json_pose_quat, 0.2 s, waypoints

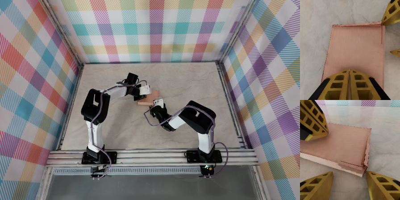R 335 -36 29, 85 22 -48, 24 -97 -2, 51. L 405 37 54, 22 -59 -78, -97 -6 -23, 0. Camera -162 0 963, 50 0 -86, -1 -100 -1
{"right": {"position": [0.335, -0.036, 0.029], "rotation": [0.070, -0.854, -0.101, -0.505], "gripper": 0.051}, "left": {"position": [0.405, 0.037, 0.054], "rotation": [0.135, 0.663, -0.671, 0.304], "gripper": 0.000}}

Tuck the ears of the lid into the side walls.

{"right": {"position": [0.336, -0.039, 0.020], "rotation": [0.038, -0.863, -0.079, -0.498]}, "left": {"rotation": [0.134, 0.663, -0.671, 0.303]}}
